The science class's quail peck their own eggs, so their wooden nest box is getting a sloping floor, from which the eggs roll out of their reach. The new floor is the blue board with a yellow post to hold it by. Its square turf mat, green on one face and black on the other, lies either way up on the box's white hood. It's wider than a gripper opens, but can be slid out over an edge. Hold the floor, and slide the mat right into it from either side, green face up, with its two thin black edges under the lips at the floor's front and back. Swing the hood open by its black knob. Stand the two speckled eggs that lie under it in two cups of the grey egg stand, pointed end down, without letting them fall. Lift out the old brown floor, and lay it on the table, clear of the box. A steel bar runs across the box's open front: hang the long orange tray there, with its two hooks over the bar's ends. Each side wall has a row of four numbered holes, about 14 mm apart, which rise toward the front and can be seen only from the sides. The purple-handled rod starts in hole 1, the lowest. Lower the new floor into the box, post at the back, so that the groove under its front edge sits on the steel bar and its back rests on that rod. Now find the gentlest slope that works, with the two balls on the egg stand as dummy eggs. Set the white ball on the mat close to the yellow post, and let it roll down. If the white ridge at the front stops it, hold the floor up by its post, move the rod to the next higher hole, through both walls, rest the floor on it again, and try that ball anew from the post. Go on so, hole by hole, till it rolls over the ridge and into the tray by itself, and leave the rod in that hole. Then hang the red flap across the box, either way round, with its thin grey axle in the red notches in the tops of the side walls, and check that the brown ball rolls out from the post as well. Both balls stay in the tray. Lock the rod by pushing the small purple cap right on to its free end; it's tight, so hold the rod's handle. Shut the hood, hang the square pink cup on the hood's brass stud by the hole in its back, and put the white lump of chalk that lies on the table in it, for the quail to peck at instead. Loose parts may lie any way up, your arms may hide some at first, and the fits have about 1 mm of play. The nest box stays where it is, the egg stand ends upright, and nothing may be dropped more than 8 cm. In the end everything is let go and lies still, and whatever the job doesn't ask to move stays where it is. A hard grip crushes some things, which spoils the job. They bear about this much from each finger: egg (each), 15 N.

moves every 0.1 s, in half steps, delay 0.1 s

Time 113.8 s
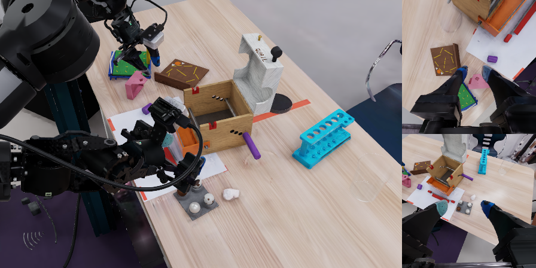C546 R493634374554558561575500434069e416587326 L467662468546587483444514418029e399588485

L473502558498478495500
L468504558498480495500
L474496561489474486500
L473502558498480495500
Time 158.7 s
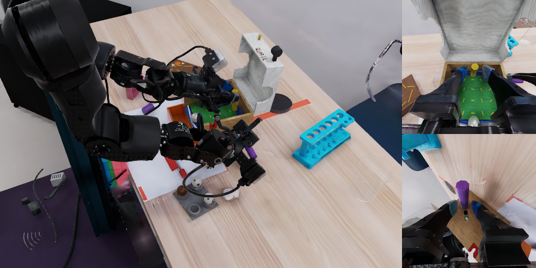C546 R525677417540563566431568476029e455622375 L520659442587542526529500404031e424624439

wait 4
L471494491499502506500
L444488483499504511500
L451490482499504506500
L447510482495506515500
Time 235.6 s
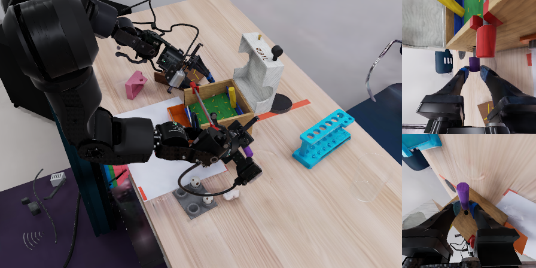C546 R523675416539564566430568476016e452623373 L505674464582548469445582483022e424614467

L501500494
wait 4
R497500501 L500498491
R495500502 L500498485
R495500502 L500500482
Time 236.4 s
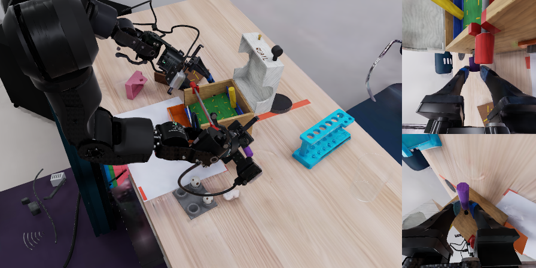C546 R523675416539564566430568476016e452623373 L505674463582549470445582483022e424615467

R494502504 L498500481
R494502504 L498500481
R491500505 L498498477
R490500507 L497498472
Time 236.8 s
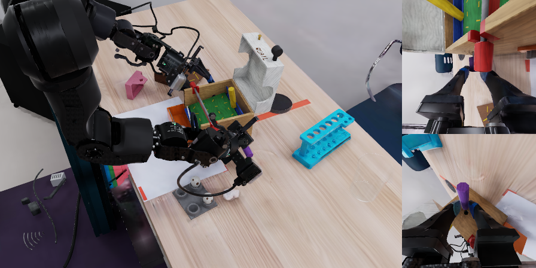C546 R523675416540564566431568476016e452623373 L506674462582549472445582483022e423615466

R490502507 L497498474497506501490
R490502507 L497500479497506501490
R488502507 L497500483498506499490
R488502507 L497500483498506499490
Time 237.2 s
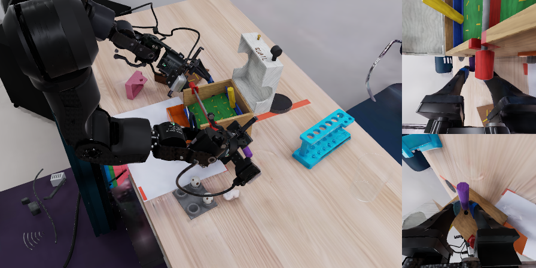C546 R522675416541564566431568477016e451623373 L506674461582550472445582483022e422615466

R489502508 L497500483497506501490
R489502508 L497500483497506501490
R491500509 L498498486
R492500507 L497500488
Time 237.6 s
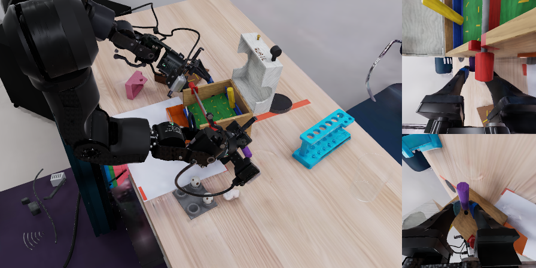C546 R522675416541564565431568476016e450623373 L505674460582550471445582483022e422615466

R494500508 L498500490
R495498506 L500498491
R495498506 L500500491
R497498507 L500500491
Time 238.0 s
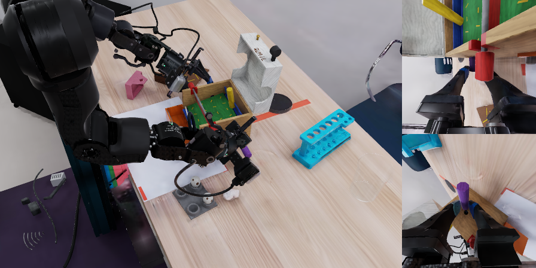C546 R522675416541564565431568476016e450623373 L505674460582550471445582484022e422615466

R497498507 L500500491
R497498507 L500500491
R497498507 L500500491
R497498505 L502500492
R497500505 L502500492
R497498507 L500500491
R496500505 L500498491
R496500505 L502498492
R498498504 L500500496
R500498500 L498500499
R498500499502500501514 L499500497498502499514
R498500499502500501514 L501500498498500499514
R502500496500500500511 L503500504500498500511
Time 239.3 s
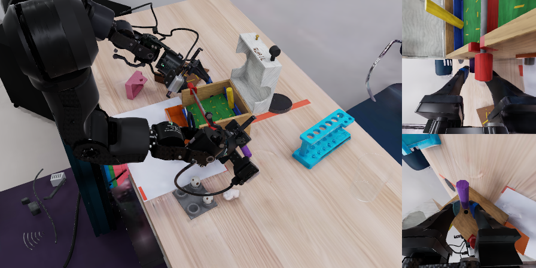C546 R520674418539562568431568477023e450623373 L505674458581548467444582484028e422615466

R514508474493506497500 L503502526504492500500
R515508472493506497500 L503500526504492500500
R516508470493506497500 L503502526504492500500
R513506477493504497500 L503502526504492500500
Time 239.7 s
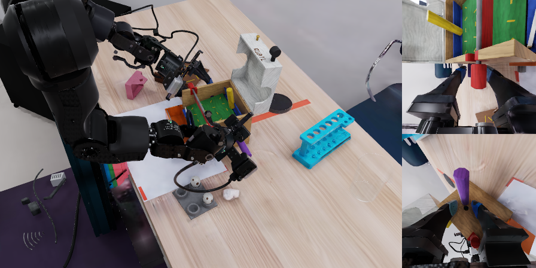C546 R520674419538562569431568477029e450623374 L504674456580548465444581484034e422615466

R508504488 L501502521504494502500
R504502495 L500502515
R503500495 L500500509
R502500496 L500500509
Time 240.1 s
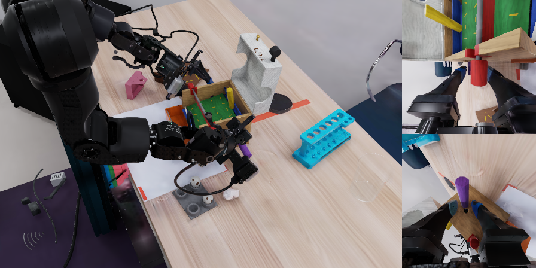C546 R521675417539563567431568476029e450623373 L504674457581549467444581484034e422615466

L499500506
hold
hold
hold
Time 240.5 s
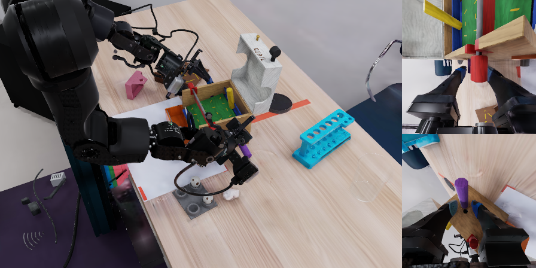C546 R521675417539563567431568476029e450623373 L504674458581549468444581484034e421615466

hold
R494486475 L480486515
R488470450498500499500 L458474533499498497500
R491474454 L458482533
R488476470494492489500 L470474521495490496500
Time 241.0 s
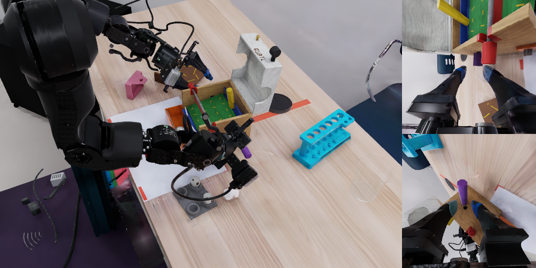C546 R519672410540564566431568475029e447623370 L501670463582547469446582483034e417614469

R482472476489482482500 L489448510487482485500
R480472473483478475506 L497434507484478477500
R481472475484478473506 L494438508484478477500
R477474478483476475507 L495438506483478479506
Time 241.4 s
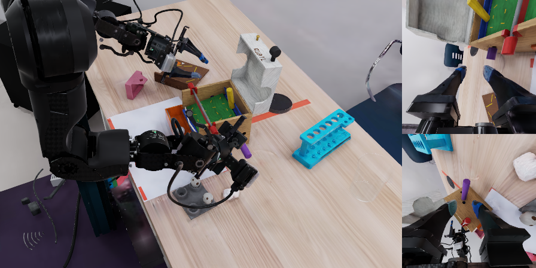C546 R517667404542564564445574462033e442623363 L501659467591534478460586469034e410612470

R477474478481476474500 L497438505483476479506
R479472479481476474505 L502440501481476480500
R477474478482476476500e482486445 L505444494478478481500
R477474478483478475500e484484444 L509450485476478485500
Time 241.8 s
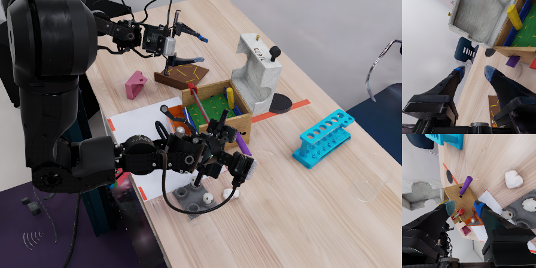C546 R513662399543565562466576444040e438621355 L502646470598518492480586453040e404612469

R477474478483478475500 L514454475472478489500
R476474480483476475506 L518456466469480490500
R479472479481476474506 L521456464467480489500
R477474478481478474506 L522458462467478491500
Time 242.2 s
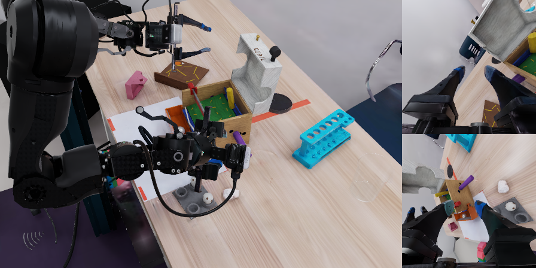C546 R510657394545565561490572431045e434617345 L505637467599511506495577436040e403615464

R477474478483478475500 L524456463467478491500
R478474476482478476505 L525456461465480490500
R481474475481478475500 L527458462465482490500
R481474475481478474500 L531464453463484494500
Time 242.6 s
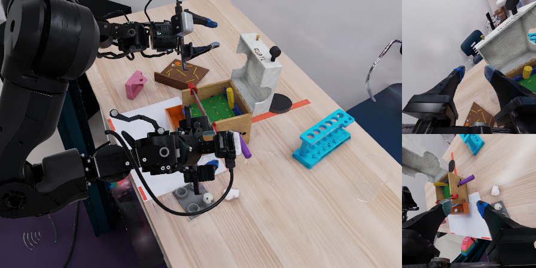C546 R505651390547564560515562423051e431612338 L509630461598510519510560421040e406619456

R479474475483478475500 L535466444461486497500e543524436
R479474475482478476506 L540468433461490499500
R479474475481478475506 L543470432461492499500
R478474476481478474506 L544472430461494499500
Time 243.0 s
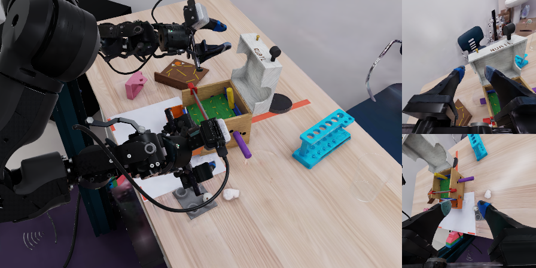C546 R502646385550563560537547420056e427605331 L515626452595518526518539410040e414623446

R478476476483478475500 L544472430460492501500
R480476477482478476505 L543478432462492502500e564496468
R482478478483482479500 L540478437465494499500e560492484
R487484485489486486500 L531478457478498499500
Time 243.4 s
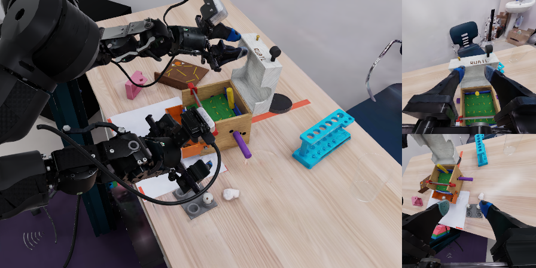C546 R498641380552561560557528422063e423597326 L523623440593527526523513404040e424624437

R486486487491488487500 L531486472485498500500
R489484486490488484500 L530494479487498500500
R486486487491488487500 L528498482488498501500e536490504
R491490491493492490500 L521496488491498500500e530490512
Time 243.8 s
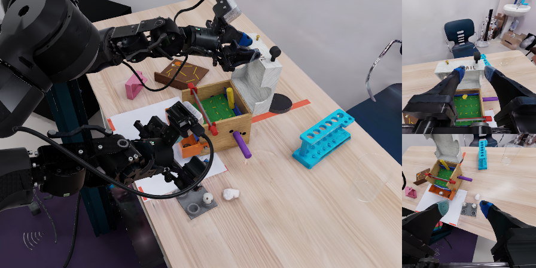C546 R496638377553560560566515427064e421592325 L528621435592531524525502403040e431622435

R491492491493494492506 L513494495
R491490491493492490506 L504496500
R491490491493492490500e482492509
R493490490493494492500e484494510
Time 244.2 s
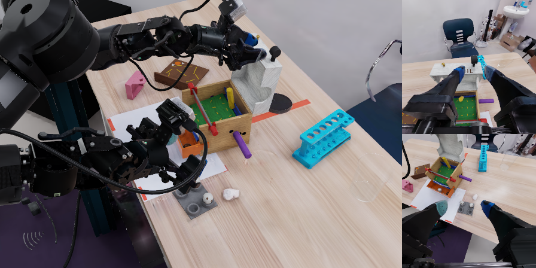C546 R494636375553559560572506431069e419588324 L531620434592531524525500403040e435621436

R495488491495494491500
R494492493497494492500 Le505498513
R495498496 Le505498513
hold
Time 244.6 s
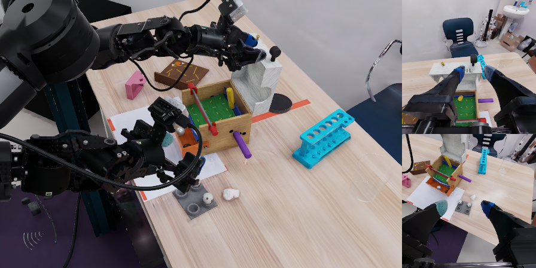C546 R493634374554558561575500434069e416587325 L530620433592531524525499403040e435621437

hold
hold
L514506502
L523512507
L525510507
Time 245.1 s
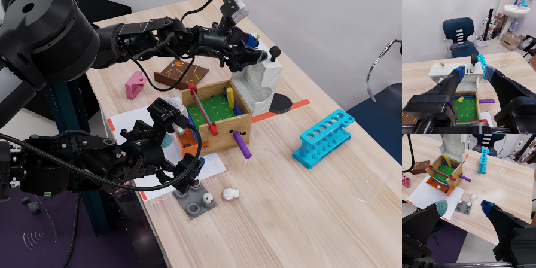C546 R493634374554558561575500434069e416587326 L532622434592532524525500403040e436621437

L522504506
L519502502
L517500501
L514500502
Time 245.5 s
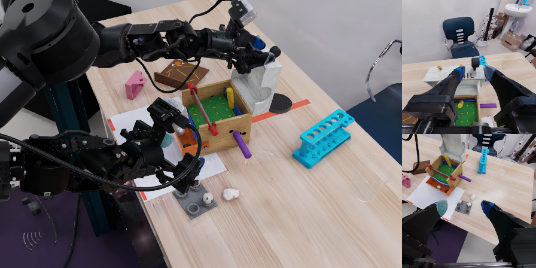C546 R493634374554558561575500434069e416587326 L536624435592532524526501403040e438620437

L514500502e516492512
L516502503e517492515
L513496506
L506496505503498499494
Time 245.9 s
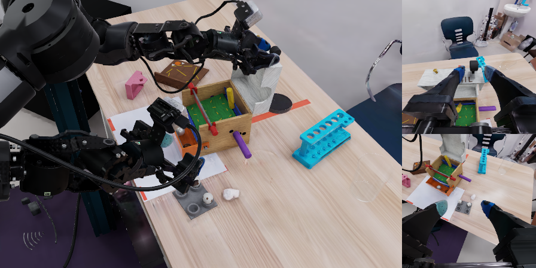C546 R493634374554558561575500434069e416587326 L538624435592532524525500403040e441619438

L502498501501498498494
L501500498500500500488
L501498498500500500488
L501498498500500500488
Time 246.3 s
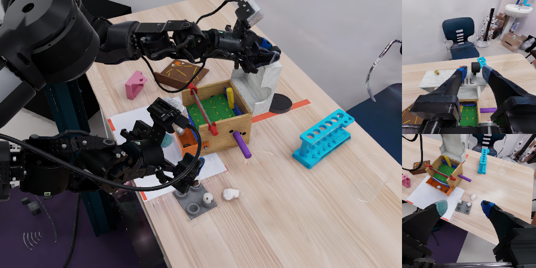C546 R493634374554558561575500434069e416587326 L539624436592532525526500403028e441618439

L501500498500500500488
L500500500500500500488
L500500500500500500490
L500500500500500500491
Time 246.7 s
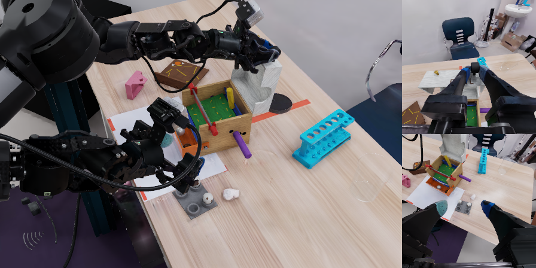C546 R493634374554558561575500434069e416587326 L539624436592531525526501403016e441618439

L500500500500500500494
L500500500500500500504
hold
hold
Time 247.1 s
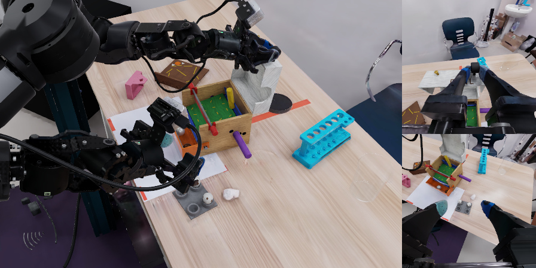C546 R493634374554558561575500434069e416587326 L539624436592531525526501403016e441618439

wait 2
L471494491497500507500
L443490480495500515500
L444488478496502514500
L442496477496502514500
